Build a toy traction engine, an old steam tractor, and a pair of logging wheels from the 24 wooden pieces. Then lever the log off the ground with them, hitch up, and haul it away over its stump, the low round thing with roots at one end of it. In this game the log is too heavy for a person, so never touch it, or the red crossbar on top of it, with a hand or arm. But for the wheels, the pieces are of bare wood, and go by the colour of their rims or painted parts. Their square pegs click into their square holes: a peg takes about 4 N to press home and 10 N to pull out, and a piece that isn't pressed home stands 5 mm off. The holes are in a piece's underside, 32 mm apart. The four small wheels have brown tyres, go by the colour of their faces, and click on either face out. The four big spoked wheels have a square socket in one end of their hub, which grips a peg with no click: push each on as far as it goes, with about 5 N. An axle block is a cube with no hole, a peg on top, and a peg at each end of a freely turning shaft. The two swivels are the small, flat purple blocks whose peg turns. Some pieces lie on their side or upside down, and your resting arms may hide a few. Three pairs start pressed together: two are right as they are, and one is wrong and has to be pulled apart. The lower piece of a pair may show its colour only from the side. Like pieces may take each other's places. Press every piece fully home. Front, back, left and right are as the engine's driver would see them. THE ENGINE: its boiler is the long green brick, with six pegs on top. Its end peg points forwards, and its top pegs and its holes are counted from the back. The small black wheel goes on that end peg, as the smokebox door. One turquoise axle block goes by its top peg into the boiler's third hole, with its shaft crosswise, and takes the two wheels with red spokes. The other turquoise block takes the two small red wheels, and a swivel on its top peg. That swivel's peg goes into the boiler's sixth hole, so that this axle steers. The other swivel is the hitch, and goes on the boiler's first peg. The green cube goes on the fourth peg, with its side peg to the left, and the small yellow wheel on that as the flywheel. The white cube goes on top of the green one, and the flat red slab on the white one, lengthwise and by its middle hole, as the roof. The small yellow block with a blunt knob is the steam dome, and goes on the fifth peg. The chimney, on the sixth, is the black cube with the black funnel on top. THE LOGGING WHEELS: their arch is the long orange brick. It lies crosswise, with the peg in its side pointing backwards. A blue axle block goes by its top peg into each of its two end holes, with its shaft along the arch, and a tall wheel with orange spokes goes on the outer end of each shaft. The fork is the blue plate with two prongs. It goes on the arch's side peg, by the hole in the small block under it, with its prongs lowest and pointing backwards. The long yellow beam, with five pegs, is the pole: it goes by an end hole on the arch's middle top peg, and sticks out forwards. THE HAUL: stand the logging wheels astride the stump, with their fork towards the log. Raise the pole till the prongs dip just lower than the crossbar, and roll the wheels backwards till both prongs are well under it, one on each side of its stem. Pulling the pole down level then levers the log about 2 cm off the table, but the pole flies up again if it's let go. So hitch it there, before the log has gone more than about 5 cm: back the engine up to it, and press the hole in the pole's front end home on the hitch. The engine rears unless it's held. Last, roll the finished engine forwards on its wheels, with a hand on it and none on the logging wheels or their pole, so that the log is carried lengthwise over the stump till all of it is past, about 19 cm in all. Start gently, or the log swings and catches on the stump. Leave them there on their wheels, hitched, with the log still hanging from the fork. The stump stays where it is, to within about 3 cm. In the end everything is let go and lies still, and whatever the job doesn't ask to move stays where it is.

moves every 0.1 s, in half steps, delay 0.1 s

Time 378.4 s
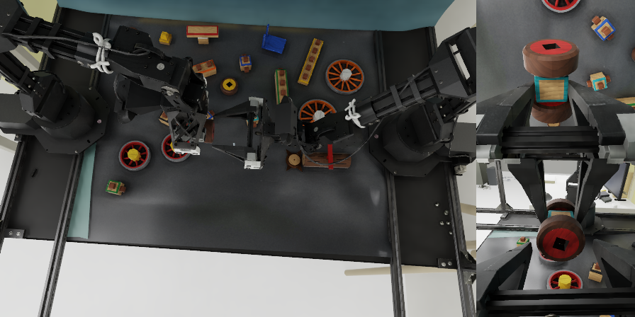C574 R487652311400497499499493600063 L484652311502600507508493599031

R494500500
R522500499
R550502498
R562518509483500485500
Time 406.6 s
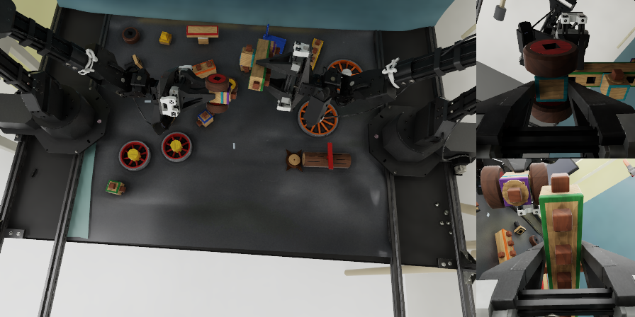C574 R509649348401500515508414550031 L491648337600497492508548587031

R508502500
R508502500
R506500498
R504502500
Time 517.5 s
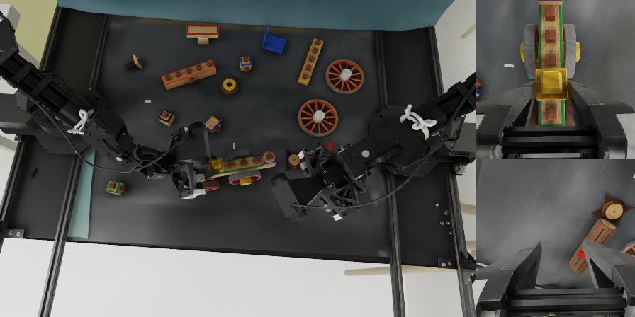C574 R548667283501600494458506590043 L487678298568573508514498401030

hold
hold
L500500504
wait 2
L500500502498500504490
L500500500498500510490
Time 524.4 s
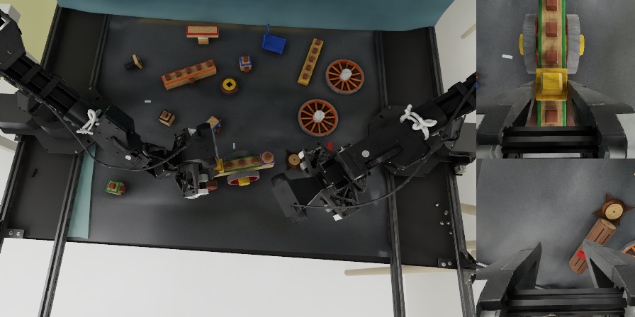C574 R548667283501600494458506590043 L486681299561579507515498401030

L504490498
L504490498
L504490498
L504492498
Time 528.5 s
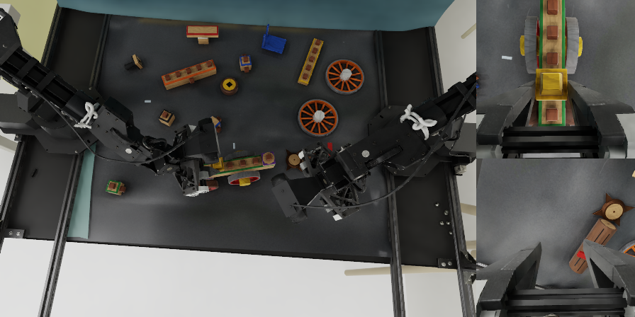C574 R548667283501600494458506590043 L487677299560580504514495401030

L500494500502502492490
L502492502501504484490
L498496502501504488490
L494504500502504496490
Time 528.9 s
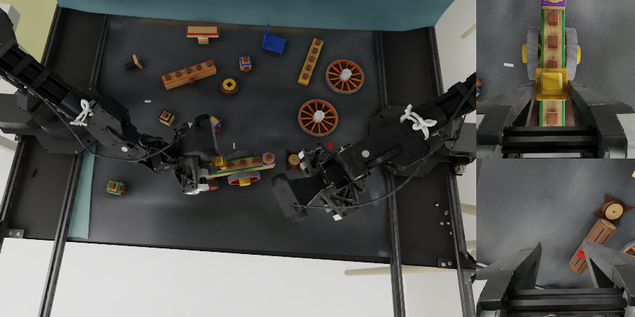C574 R548667283501600494458506590043 L488675299566575504513493401030

L494506500
L492510500
L492510500
L494510502
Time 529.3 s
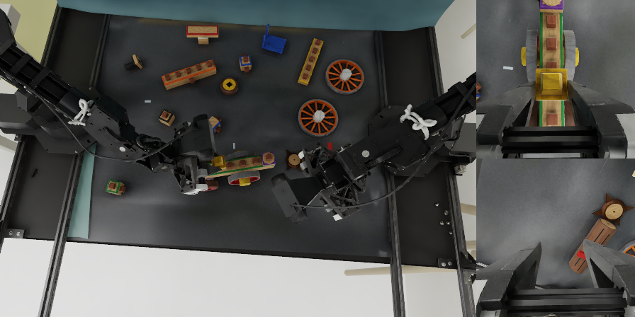C574 R548667283501600494458506590043 L488675299566575504513494401030

L496506500
L496504498
hold
hold
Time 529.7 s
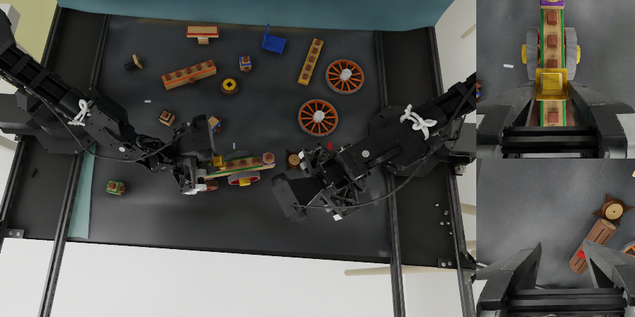C574 R548667283501600494458506590043 L487676299566575504512494401030

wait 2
L492502496498500504490
L486502493494500506490
L490504492496500506490
L498508498
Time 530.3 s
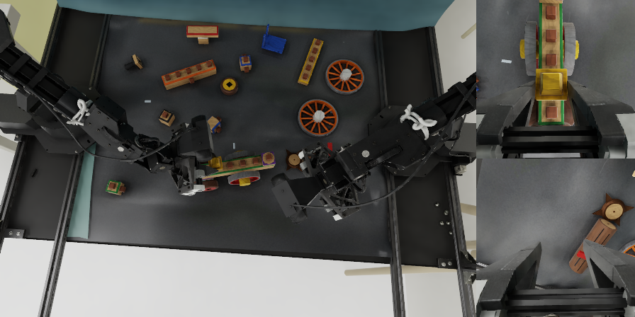C574 R548667283501600494458506590043 L486676298564577502513492401030

L502510500
L504514502
L502512502
L502514500
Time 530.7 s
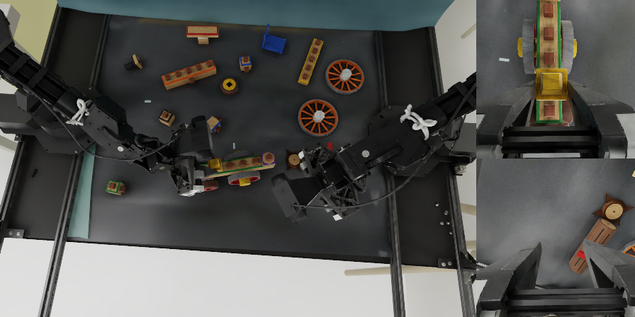C574 R548667283501600494458506590043 L486676298564577501512491401030

L502512502
L502510502
L502510500
L502510502
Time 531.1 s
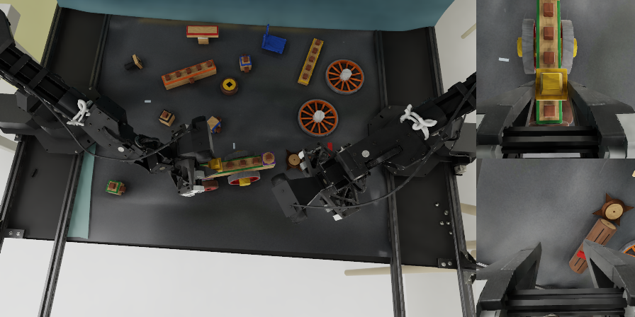C574 R548667283501600494458506590043 L486677298564577502512492401030

L502506502
hold
hold
hold
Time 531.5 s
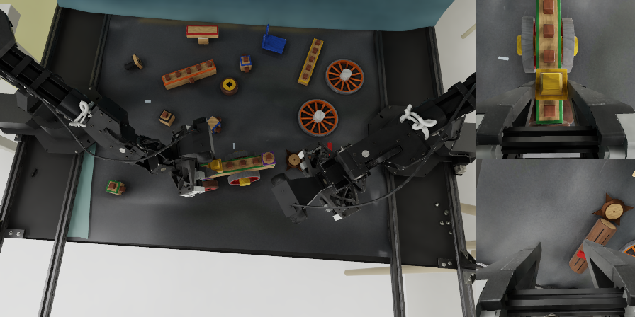C574 R548667283501600494458506590043 L486678298563577502513492401030

hold
hold
L502500504
L502502502
hold
L502502500
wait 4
L500500502
L502500502
hold
L500502502
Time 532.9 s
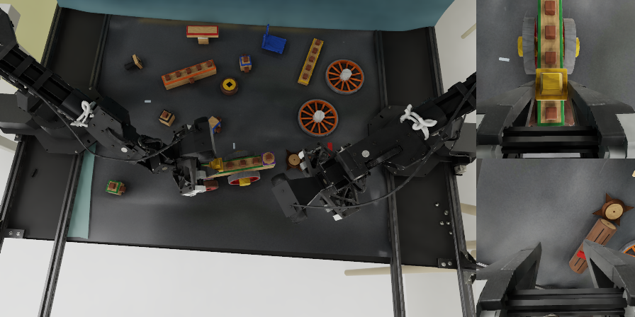C574 R548667283501600494458506590043 L486678299563577502513492401030

L500504500
L500506500
L500506500
L498506500
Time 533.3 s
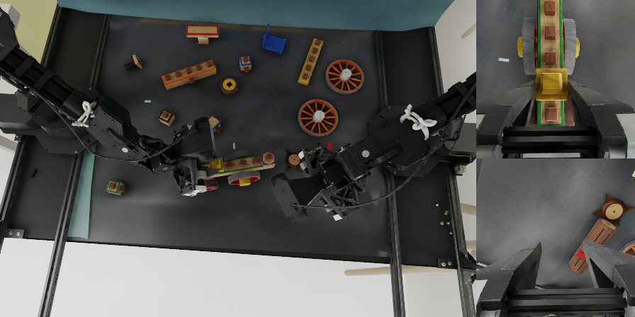C574 R548667283501600494458506590043 L487679298564577502512492401030

L498506500
L498506500
L498508502
L498508500
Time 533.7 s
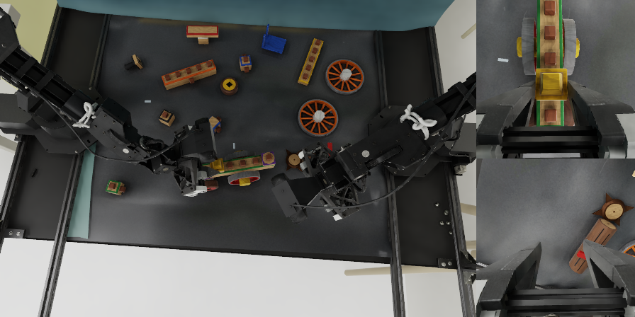C574 R548667283501600494458506590043 L487679298564577502513492401030

L498510500
L496512502
L496510502
L494512502
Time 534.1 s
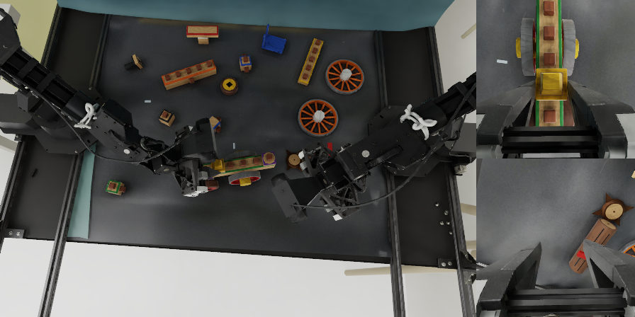C574 R548667283501600494458506590043 L488679298564576501512492401030

L492514502
L492512502
L492512502
L494512502
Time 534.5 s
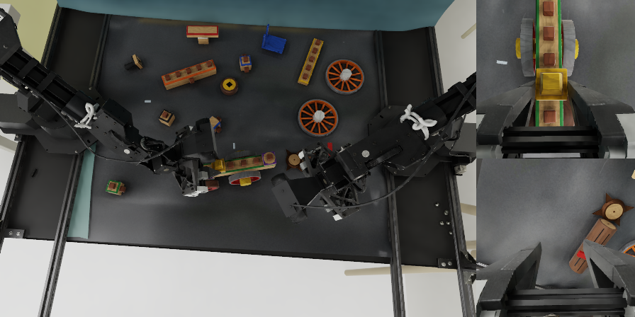C574 R548667283501600494458506590043 L488680298565576501512492401030

L494510502
L494512502
L494510502
L494512502
L492512502
L492512502
L494510502
L494510502
L492512500
L496490500500500502490
L498466498498500498490
L498476500498498500490
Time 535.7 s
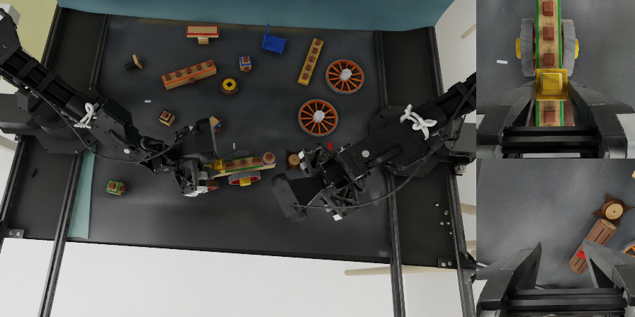C574 R548667283501600494458506590043 L487679298563577502512492401030

L498488500500500500490
L504484500502500500490
L508474502504500498490
L510474500
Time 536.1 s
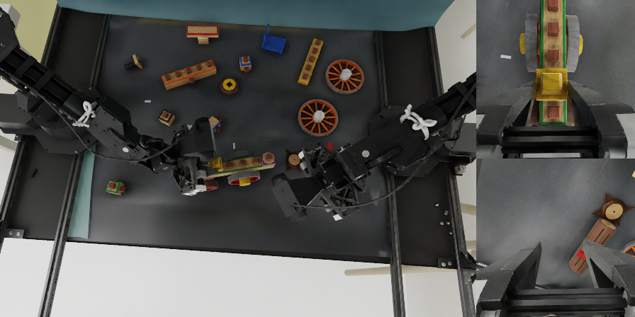C574 R548667283501600494458506590043 L486679299562579504514494401030

L510476496
L508478494
L508478496
L508482496
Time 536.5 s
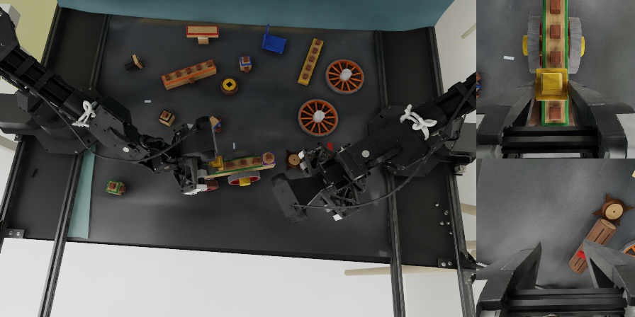C574 R548667283501600494458506590043 L486679300562579504514494401030

L508480494
L506482496
L504486498
L502492498
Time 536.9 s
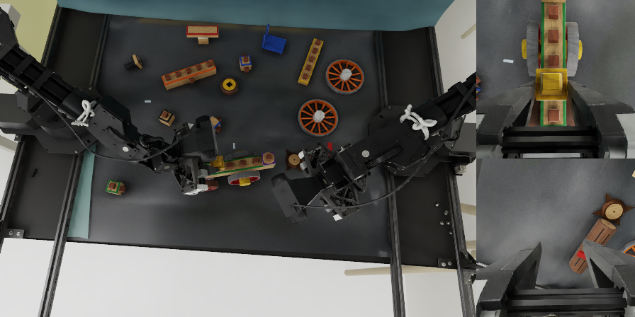C574 R548667283501600494458506590043 L487677299563578504513494401030

hold
hold
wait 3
L494498494498502498490
L488498491
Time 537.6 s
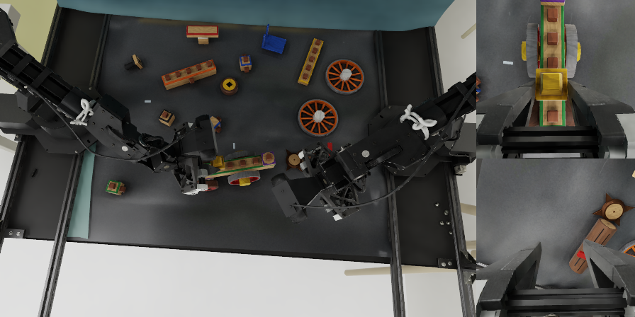C574 R548667283501600494458506590043 L487676299564577503513493401030

L488506493
L490520498
L494524502
L494528504
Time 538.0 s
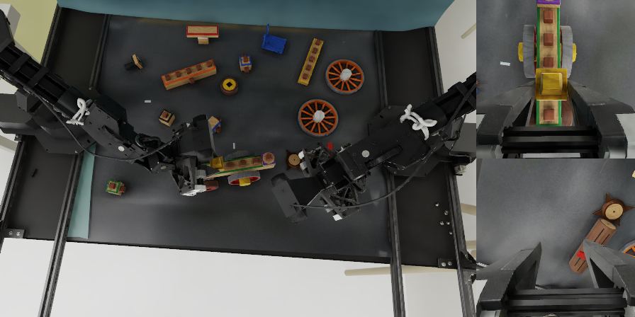C574 R548667283501600494458506590043 L487675298565576502512492401030

L494524504
L492524504
L492524506
L492524506
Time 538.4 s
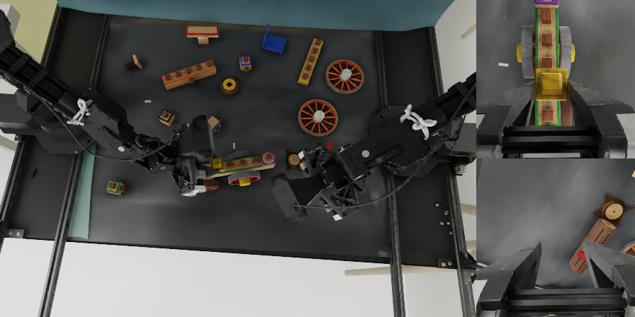C574 R548667283501600494458506590043 L487675298566575501512491401030

L492524506
L494514504
L496510504
L498504502
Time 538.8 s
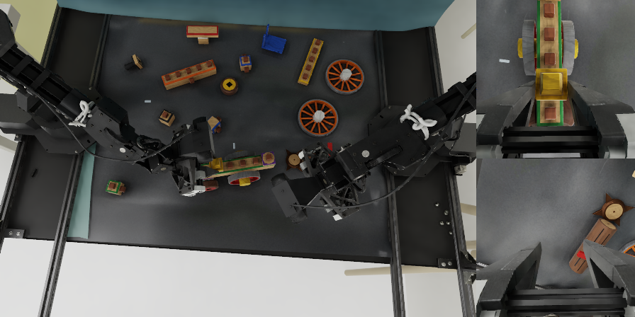C574 R548667283501600494458506590043 L486678298564577502512493401030

L500504502
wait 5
L500504502
hold
hold
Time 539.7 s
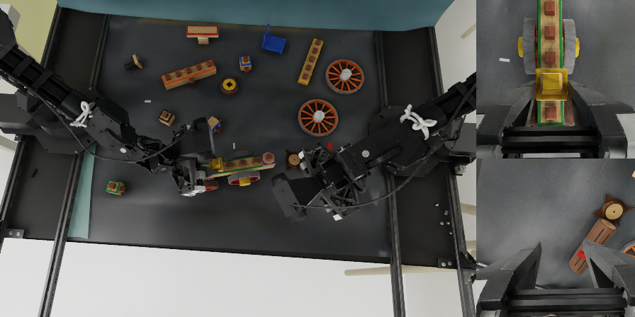C574 R548667283501600494458506590043 L486678298564577502512492401030

L500504502
L500504502
L500506502
L500504500
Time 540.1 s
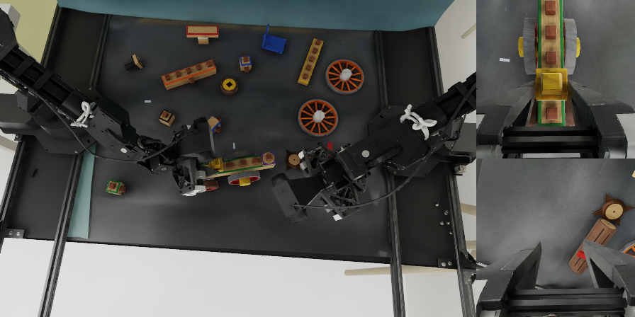C574 R548667283501600494458506590043 L486679299564577502512493401030

L502504500
L502504500
L500506498
L500506500
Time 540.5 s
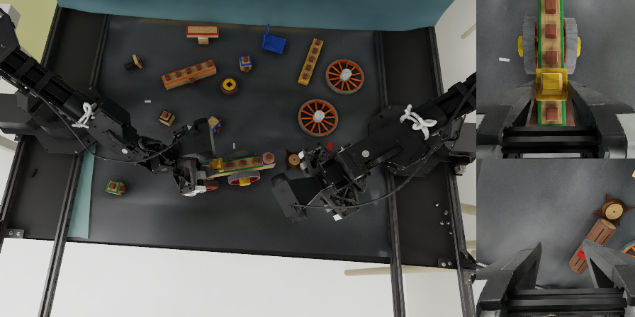C574 R548667283501600494458506590043 L487680299564577502512493401030

L500508498
L500512500
L500510500
hold
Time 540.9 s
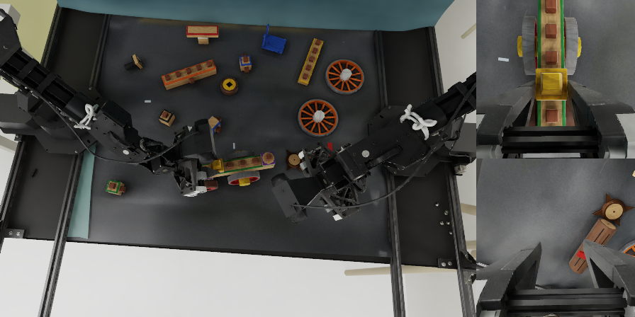C574 R548667283501600494458506590043 L487681299564577502512493401030

hold
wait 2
L498506500498500500490
L498510498
L498514498498500502490
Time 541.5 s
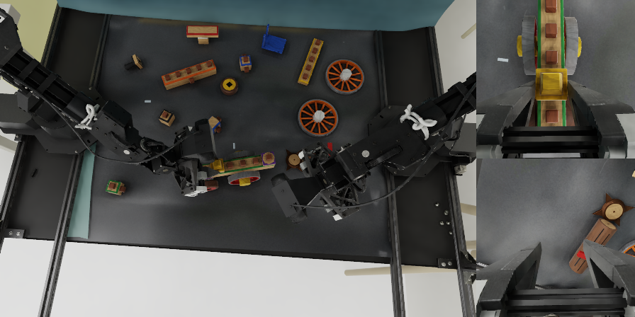C574 R548667283501600494458506590043 L487681299565576502513491401030

L498518498
L496522498498500506490
L494526498498502506490
L494530498498500508490
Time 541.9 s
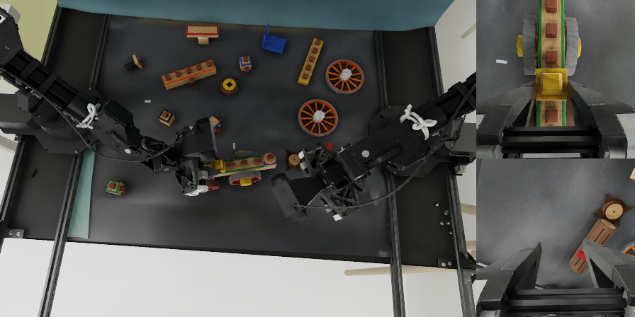C574 R548667283501600494458506590043 L488681299565576500512490401030

L492534498498500510490
L490534496500500510490
L488532497500500508490
L488532497500500508490
